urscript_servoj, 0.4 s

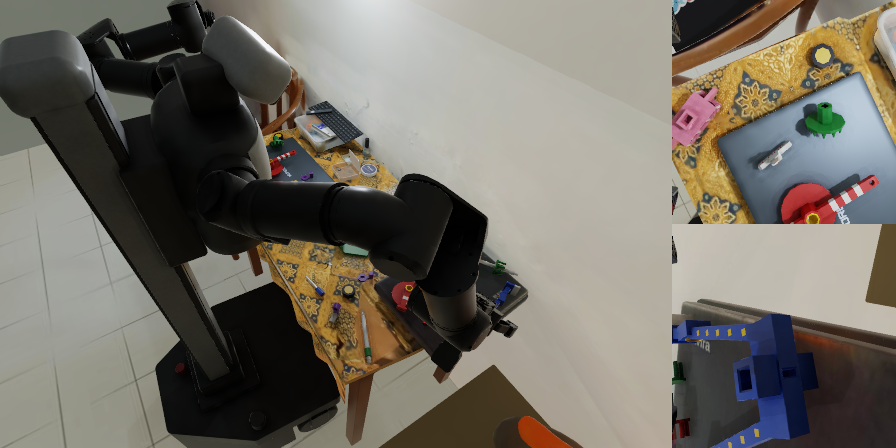R joints 43 -129 18 -103 68 25 -7, 491 -446 112, 65 22 -72, -32 95 -1, 92. L joints 80 48 93 -135 11 74 -85, 157 571 258, 16 -7 -98, -36 -93 1, 92. Camera -62 -707 959, 30 60 -74, 89 -45 0
servoj([0.7533, -2.2510, 0.3132, -1.8005, 1.1911, 0.4321, -0.1143]) # right
rq_move(0) # right
servoj([1.3879, 0.8303, 1.6162, -2.3569, 0.1836, 1.2835, -1.4773]) # left
rq_move(0) # left

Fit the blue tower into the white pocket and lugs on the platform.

servoj([0.7534, -2.2516, 0.3138, -1.7979, 1.1915, 0.4333, -0.1157]) # right
rq_move(109) # right
